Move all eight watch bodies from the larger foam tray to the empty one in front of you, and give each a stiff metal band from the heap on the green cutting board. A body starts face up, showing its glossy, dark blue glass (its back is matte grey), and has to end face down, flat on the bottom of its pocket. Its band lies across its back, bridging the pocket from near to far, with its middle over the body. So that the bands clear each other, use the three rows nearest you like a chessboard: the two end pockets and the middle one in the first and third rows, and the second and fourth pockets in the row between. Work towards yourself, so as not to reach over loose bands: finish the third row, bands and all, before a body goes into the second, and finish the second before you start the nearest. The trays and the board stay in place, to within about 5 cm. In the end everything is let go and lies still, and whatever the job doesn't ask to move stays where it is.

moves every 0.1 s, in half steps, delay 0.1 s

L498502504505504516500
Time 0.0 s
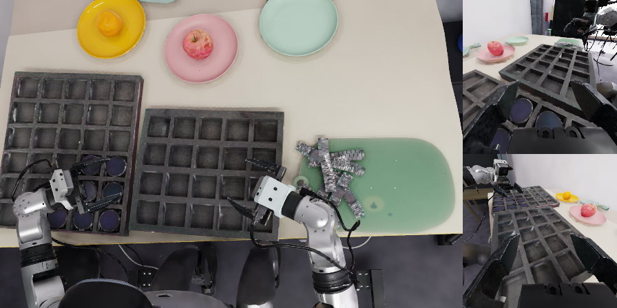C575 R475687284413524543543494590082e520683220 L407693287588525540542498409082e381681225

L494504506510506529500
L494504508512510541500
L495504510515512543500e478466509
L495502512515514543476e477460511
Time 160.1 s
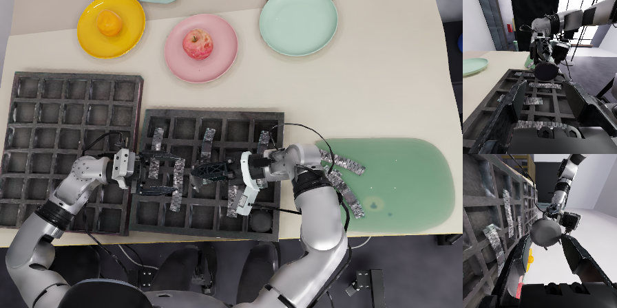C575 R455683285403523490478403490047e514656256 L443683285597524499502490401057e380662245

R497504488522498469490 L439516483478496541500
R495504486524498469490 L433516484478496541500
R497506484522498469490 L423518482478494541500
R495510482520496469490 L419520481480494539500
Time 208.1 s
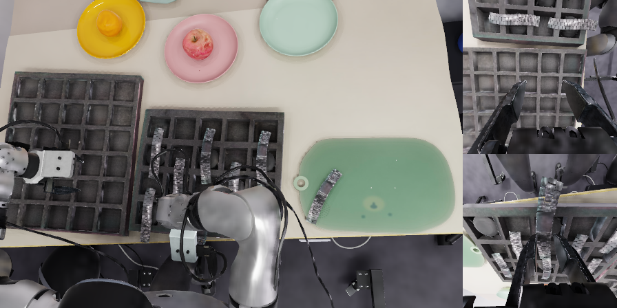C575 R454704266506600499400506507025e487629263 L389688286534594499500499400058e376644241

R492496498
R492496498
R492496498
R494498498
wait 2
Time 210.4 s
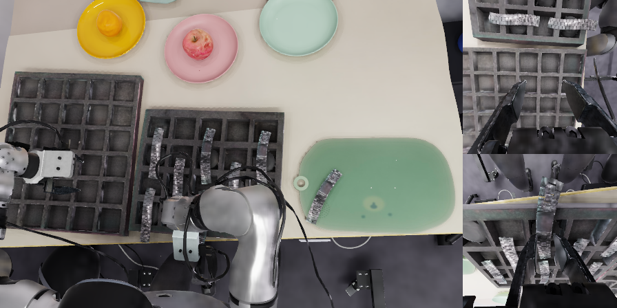C575 R452708266501600501400501506027e486632264 L389688286534594499500499400058e376644241

R504502504500500498509
R504502502
R502502502
hold
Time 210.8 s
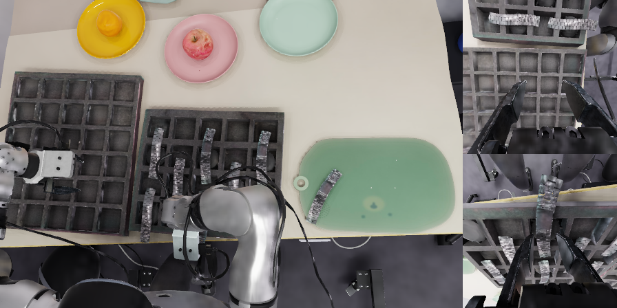C575 R452708267501600502400501507036e486632264 L389688286534594499500499400058e376644241

R504480502500502500500
R508458502500506500500
R532454504500512500500
R554464505500516500500
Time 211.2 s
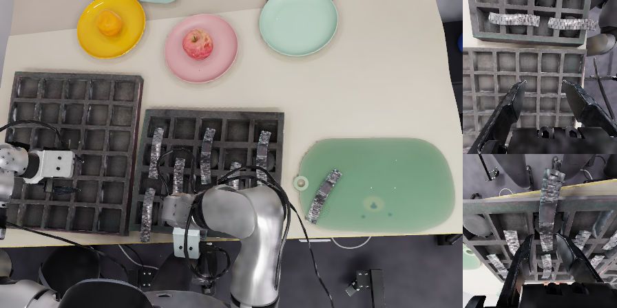C575 R455703269502600503401501510036e490629262 L389688286534594499500499400058e376644241

R568476506500518498500
R574486506500514496500
R579490509500512498500e571500472
R579494511500510498500e570506470
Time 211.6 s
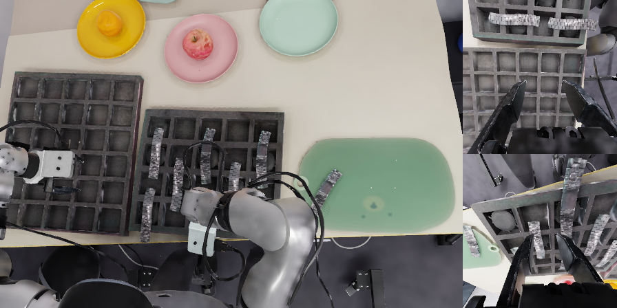C575 R468700270502600503402502522036e501626258 L389688286534594499500499400058e376644241

R579496511500508498500
R579498509500506496500
R579500509500508498500
R579500511500508498500
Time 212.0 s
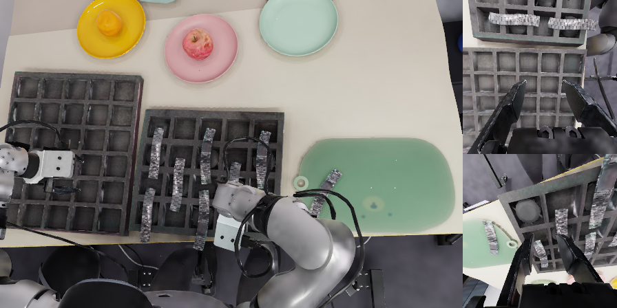C575 R482699273503600503404502529036e512627252 L389688286534594499500499400058e376644241

R581502513500508498500
R579502513500508498500
R579504513500508498500
R579506513500508498500
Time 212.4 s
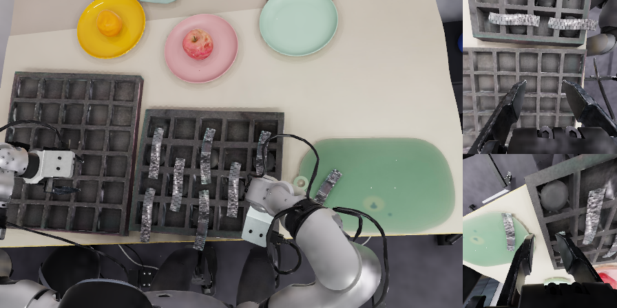C575 R496699275504600503406503534036e519629246 L389688286534594499500499400058e376644241

R579506513500510498500
R575508514500510498500e521522483
R569508512500512498500e517522487
R555504517502510500500
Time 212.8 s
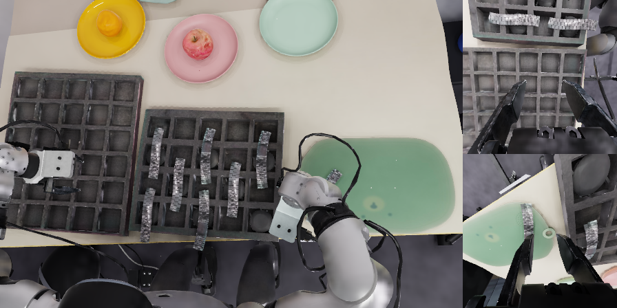C575 R510702276505600501409505541036e522631242 L389688286534594499500499400058e376644241

R543498520504508500500
R531500512504506502500
R521508509502506502500
R512514505
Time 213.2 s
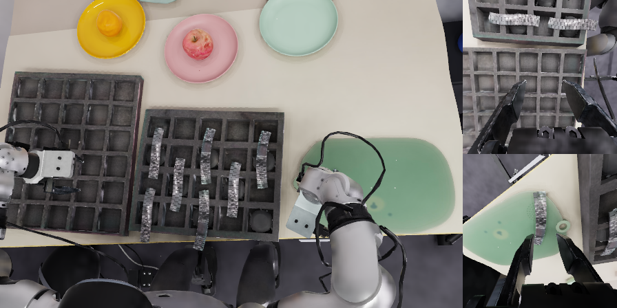C575 R516702278506600503411504545036e523633242 L389688286534594499500499400058e376644241

R510516505502506500500
R506514506
R508514506502506500500
R508514504
